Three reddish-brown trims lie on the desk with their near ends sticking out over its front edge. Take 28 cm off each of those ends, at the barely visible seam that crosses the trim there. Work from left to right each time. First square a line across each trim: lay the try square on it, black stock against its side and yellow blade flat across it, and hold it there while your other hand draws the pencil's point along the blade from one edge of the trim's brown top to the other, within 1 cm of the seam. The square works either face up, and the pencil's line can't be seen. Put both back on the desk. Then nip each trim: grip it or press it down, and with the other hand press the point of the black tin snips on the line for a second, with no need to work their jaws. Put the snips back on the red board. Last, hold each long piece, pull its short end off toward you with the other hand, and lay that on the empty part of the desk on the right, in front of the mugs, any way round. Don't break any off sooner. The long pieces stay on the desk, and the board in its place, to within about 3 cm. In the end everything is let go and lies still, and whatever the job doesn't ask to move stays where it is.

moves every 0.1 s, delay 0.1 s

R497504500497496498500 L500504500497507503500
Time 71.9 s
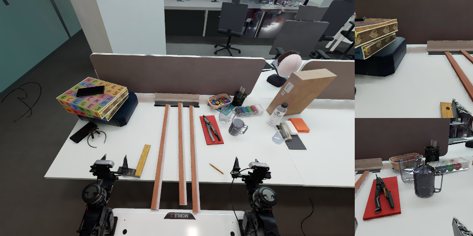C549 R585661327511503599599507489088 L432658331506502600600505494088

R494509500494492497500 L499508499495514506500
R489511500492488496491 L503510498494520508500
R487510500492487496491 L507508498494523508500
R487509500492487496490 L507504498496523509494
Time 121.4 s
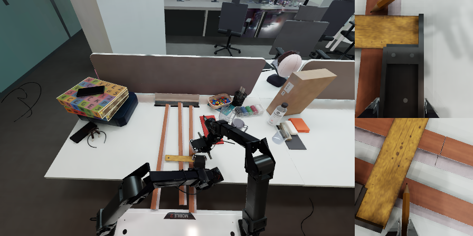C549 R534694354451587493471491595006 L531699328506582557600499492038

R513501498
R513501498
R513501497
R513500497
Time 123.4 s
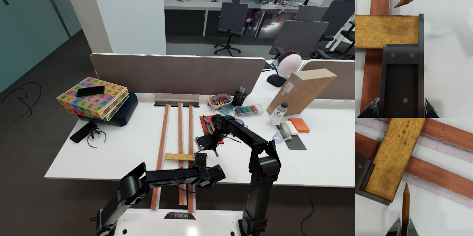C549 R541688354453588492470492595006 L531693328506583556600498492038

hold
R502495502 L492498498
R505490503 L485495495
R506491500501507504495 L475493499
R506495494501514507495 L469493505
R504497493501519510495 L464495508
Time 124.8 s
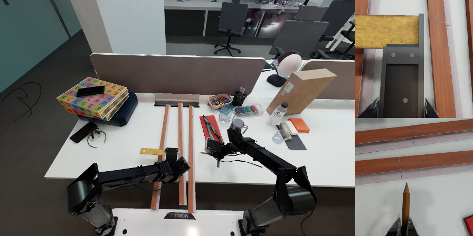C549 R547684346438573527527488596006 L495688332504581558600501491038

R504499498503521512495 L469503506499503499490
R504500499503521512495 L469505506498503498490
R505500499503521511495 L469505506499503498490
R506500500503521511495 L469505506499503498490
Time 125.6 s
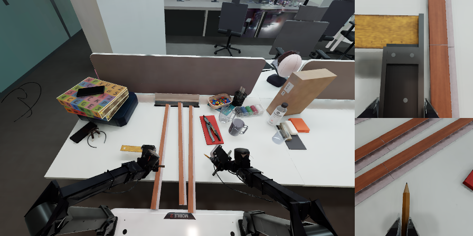C549 R550687339444557560571497570006 L466690337504581558600502490038

R505511503502508503495 L484510502499504497490
R504515504502503501495 L493513500499504497490
R503516505502502500495 L498513501500503497490
R501515505503502500495 L503512502500503496490
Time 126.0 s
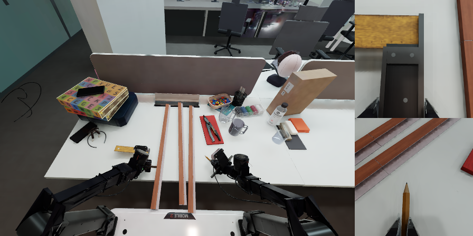C549 R551692338447555564577500563006 L457694338504582557599503489038

R500512505503501501495 L505512502500502496490
R501507505503501501495 L507508501500502496490
R501505505503501500495 L507507501500502497490
R500505504 L507507501500502497490
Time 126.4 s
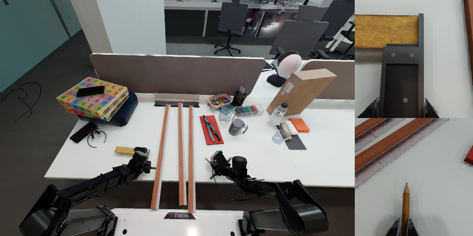C549 R551697338447554565578500563006 L457697338504582558599503489038

R500506503 L506507500499502497490
R501506503 L505507500499502497490
R501506503 L506507500500502497490
R501503503 L506506500500502497490
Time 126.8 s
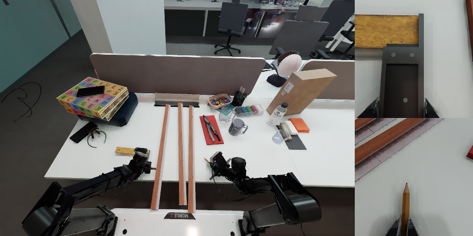C549 R551700338447554565578500563006 L457699338504582558599503488038

R501502503 L506505501499501496490
R501503503 L506505501499501497490
R501502503502501500524 L507504500499502497520
R501501502501501500524 L506503500500502497520
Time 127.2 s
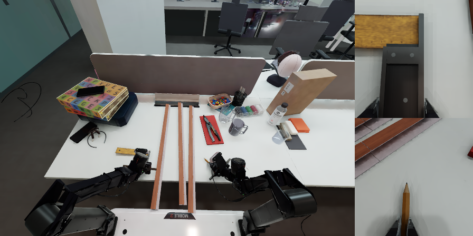C549 R551701339447553566578499563008 L457700338504582558599503488039

R501501501501501500518 L505503499499501497516
R501500502 L504504498498501497500
R501500502 L504504497498501498500
R501499502 L504504497498502498500
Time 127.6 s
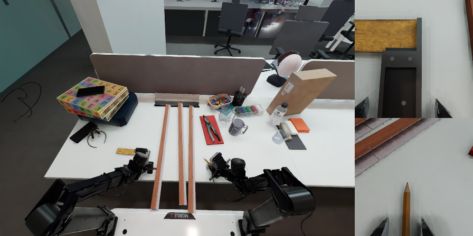C549 R551702339447553566578499563028 L457700339505581559599502488057

R501499502 L504504497498502498500
L503503498
L502502499
hold
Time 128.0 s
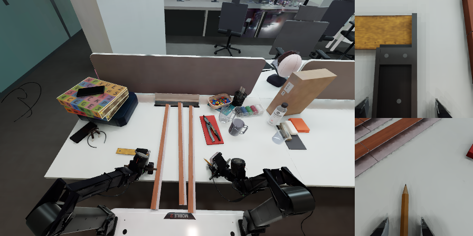C549 R551702339447553567578499562028 L458701338507581558599501487057

hold
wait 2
R499486501 L500487500
R498472503 L500474500
R500471514499500500507 L502472503501505499500
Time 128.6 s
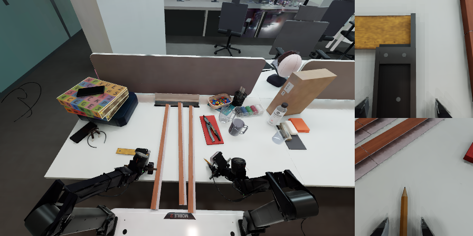C549 R551698340448552568578498562028 L458698338508581558599500487057

R503481523497500500507 L503481505501510499500
R505485526497500500500 L504487506500514499500
R504484527498499500507 L506490508501515498500
R504484529498499500507 L507493509502516497500
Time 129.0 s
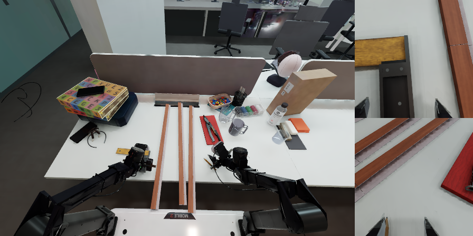C549 R553689350449552568580498561036 L459691340516581557597498476057

R503485528498500500500 L507495509503516497500
R504488530497502499508 L508495510504516497500
R504491533496505499507 L508495511504516497500
R506493533496507498500 L508495511504515497500
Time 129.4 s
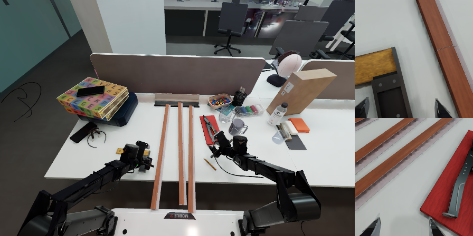C549 R554683362451554568581499559046 L461691343529579554591495459057

R507496534496509498508 L508495511504516497500
R506498536495511498508 L508496511503517497500
R506499534495511498505 L508496510503516497500
R506500534495512498508 L509496510504516497500
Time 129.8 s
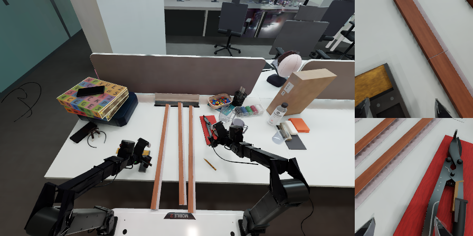C549 R556682376460558571587499549054 L463691347541576550582493443057

R507502536494513498507 L509496510504517497500
R506503531494512498500 L508496510504516497500
R506503531494513498508 L508497509503516496500
R506502534495514498508 L508498508503517496500
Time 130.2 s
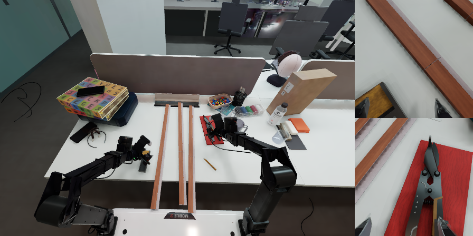C549 R558683389473564572593499536062 L466690351552573544570493429057

R506502530495512498505 L507498507503515497500
R504501515497507499500 L508499508503518496500
R502500504498503499500 L509500509503521496500
L509501510503523495500
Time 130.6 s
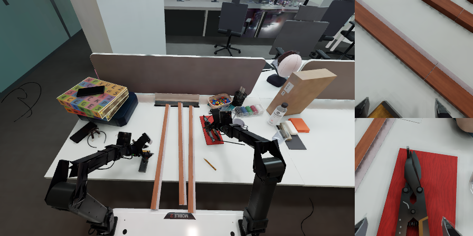C549 R560684398483567572597498524068 L468691355563570535555493417057

R500498500 L510501509504523495500
R500498500 L510502508504523494500
R500498500 L510502507503523494500
R500498500 L509502506503522494496
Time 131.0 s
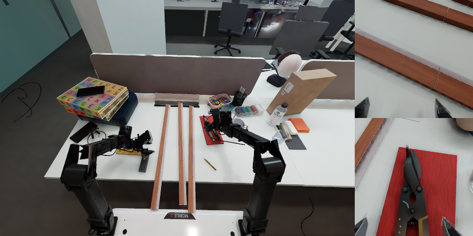C549 R560684398484568572597498524068 L471692360573565520531494405057

R500498501 L508501504502519495500
R500498501 L507500502501516495500
L505498499501510496500
L505498499500509496500
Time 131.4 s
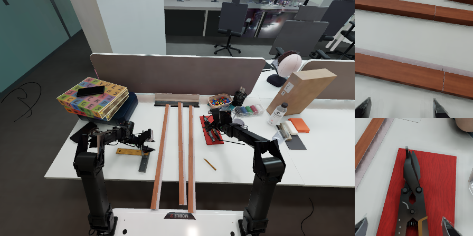C549 R560684398484568572597498524068 L473694363578562506510497401053

L505497501500509496500
L506498502500511496500
L506498501500511495500
L505497499500508496500
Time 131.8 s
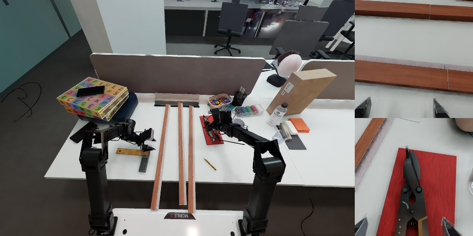C549 R560684398484568572597498524068 L474695365579561498499498400053

L504496496499504497500
L503495497499502497500
L503495498499501497500
L503495497499501497500
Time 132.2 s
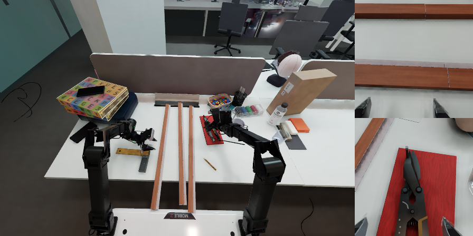C549 R560684398484568572597498524068 L474696365580560494494499400053

L503495497499500497500
L502496498
L501497499
L501497500
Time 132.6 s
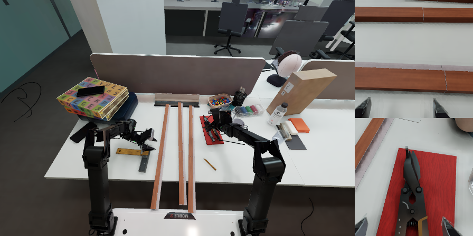C549 R560684398484568572597498524068 L475695365581558494493498400053

hold
hold
hold
hold
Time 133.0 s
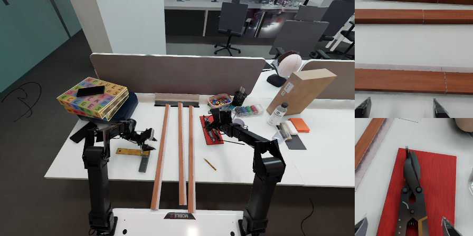C549 R560684398484568572597498524068 L475694365581558494493499400053

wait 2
R499510509501499501500
R499520519502499501500
R498528523503498501500
R498527521503498501500
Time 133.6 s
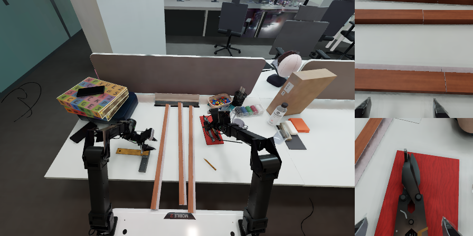C549 R559689402483567572597498524068 L475694365581558494493499400053

R498521516503498501500
R498518511
R498513506
R499508503
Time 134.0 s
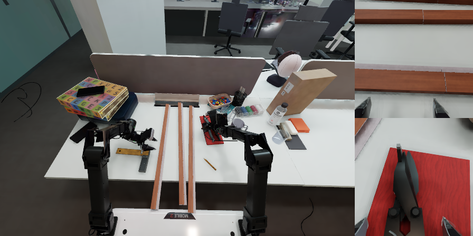C549 R559697407483566573597498525068 L475694365581558494494499400053

R499503502
R499502501
R499503500500500501460
R499502500500500501460
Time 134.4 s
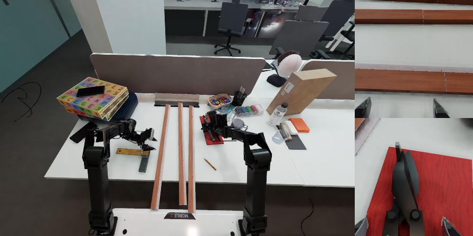C549 R559698407482565574597498525062 L475694365581558494494499400053

R499503500500499501460
R500503500500499500464
R500503500500500500464
R500502500500500501464
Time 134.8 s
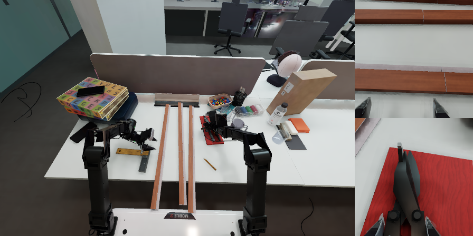C549 R559698407482565574597498525037 L475694365581558494494499400053

R500487499
R500472499
R499475498
R499477503
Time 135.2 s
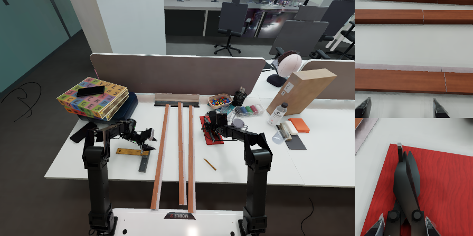C549 R559698406482568571597499525037 L475694365581558494494499400053

R499480506505500501490
R499481506505500501490
R499480507505500501490
R499480507505500500490
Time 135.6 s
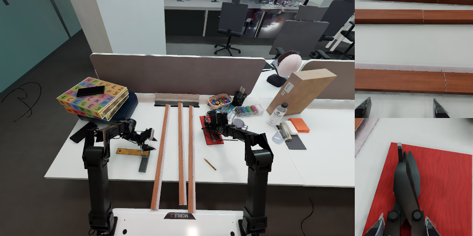C549 R559697405482568571597499526037 L475694365581558494494499400053

R499483506504500500490
R499490504
R499496502
hold
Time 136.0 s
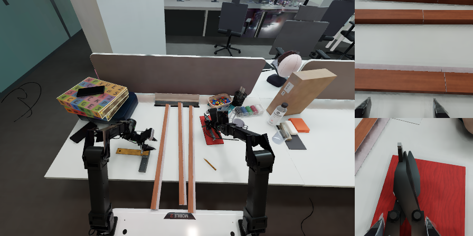C549 R559693407482566573597499526037 L475694365581558494494499400053

hold
hold
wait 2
R492486484498501502490
R483472468496501503490
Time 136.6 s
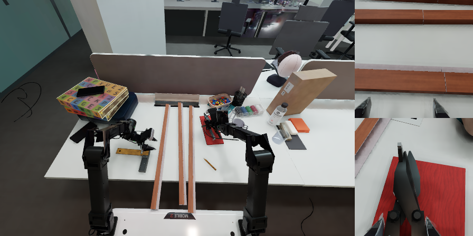C549 R559692406482566573597498525037 L475694365581558494494499400053

R473476464491501507490
R469490469486502509490
R478506475485503508490
R478507474484503508490
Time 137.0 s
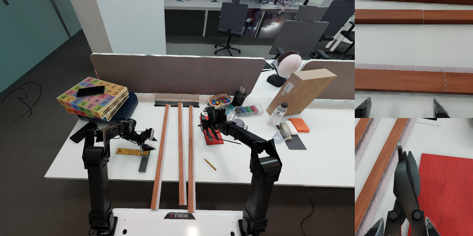C549 R549682396478571567597507524037 L475694365581558494494499400053

R475501475484503510490
R478499479487502509490
R475500477486502509490
R474502474484503509490
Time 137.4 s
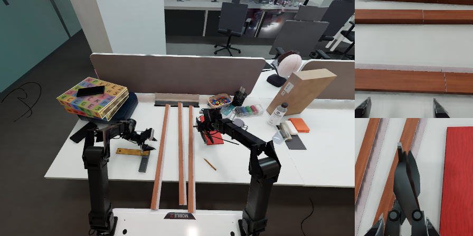C549 R541682389473578556596520518037 L475694365581558494494499400053

R478502477486503508490
R475502474485502509490
R474501473484503510490
R478501477486502509490
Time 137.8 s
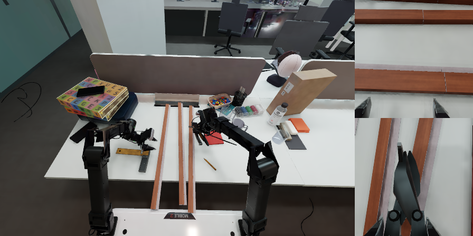C549 R532681381468583546595531511037 L475694365581558494494499400053

R475501474485502509490
R474501472483503510490
R477502475485502508490
R474502473483502509490
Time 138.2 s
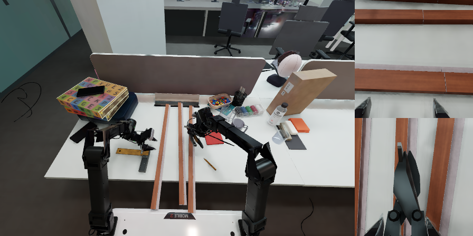C549 R523679374460585535591541503037 L475694365581558494494499400053

R473502472482503510490
R477504474484502509490
R475506472482501509490
R473505471481502510490
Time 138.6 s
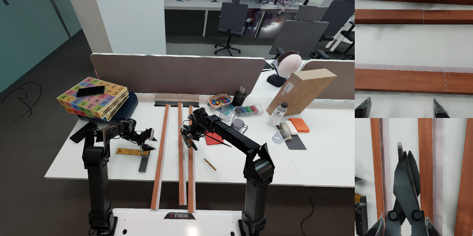C549 R514676367453585525586550494037 L475694365581558494494499400053

R477505473483501508490
R474503471482501509490
R473503470480502510490
R476503473483502509490
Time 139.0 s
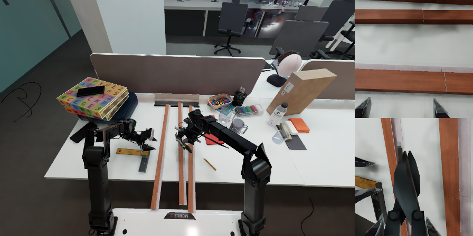C549 R506676360445583514581556483037 L475694365581558494494499400053

R476502472483501509490
R478503474483501508490
R478502474483501508490
R483504478486500507490
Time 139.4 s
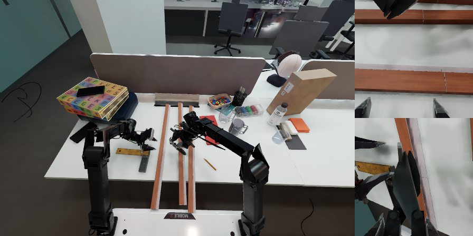C549 R498674353438579504575560473037 L475694365581558494494499400053

R487508482488500506490
R490510484489500505490
R490510484489500504490
R490509484490499504490
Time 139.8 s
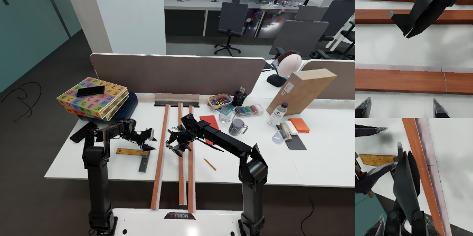C549 R493675350434575500571562467037 L475694365581558494494499400053

R492509485490499504490
R493509486490499504490
R492509485490499504490
R492509485491498504490
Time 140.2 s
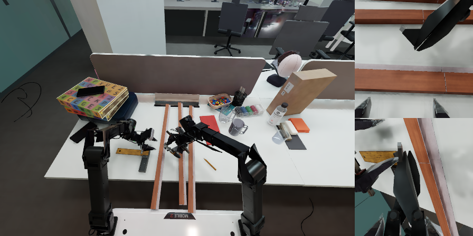C549 R491676348432573498569562463037 L475694365581558494494499400053

R494507486492498503490
R497506489493498502490
R498505490493498501490
R499505490493498501490
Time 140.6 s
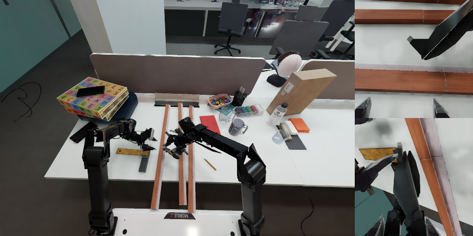C549 R489677347431572496568563462037 L475694365581558494494499400053

R499505490493498501490
R499505490493498502490
R499504492495498501490
R500502495497499501490
R500502497
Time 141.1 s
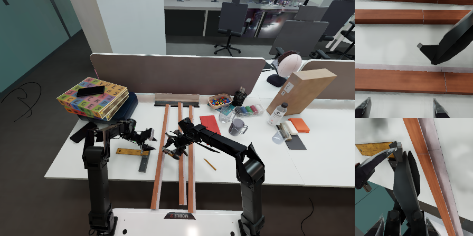C549 R489678345430571492568562460037 L475694365581558494494499400053

hold
hold
hold
hold
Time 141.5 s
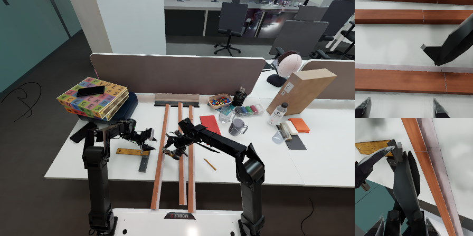C549 R489678344430571491568561459037 L475694365581558494494499400053

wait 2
R499503499 L507504501500500501500
R499505497 L514507501
R498507495 L519509502501501503500
R497506495500499499490 L517510502500500503500
R497503497 L510510503500499503500
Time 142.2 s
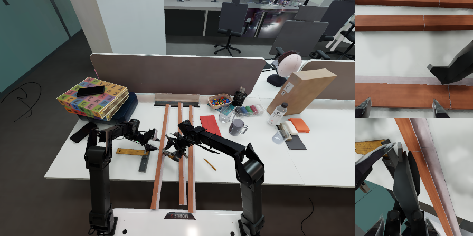C549 R489680343430571490568561459037 L480695365581558494492500400053

R498503498 L503513502
R499504499 L498516501
R499504498 L497515501
R499506499 L497511501
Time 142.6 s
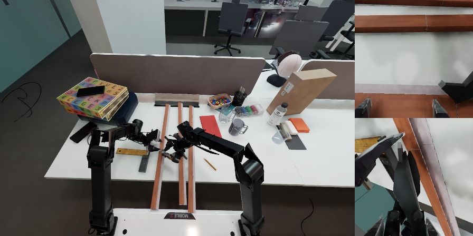C549 R488681341430571489568561459037 L483698365581559494493500400053

R500507501 L498507501
R500508502 L498507501
R501509502 L498507500
R501507502 L497507500
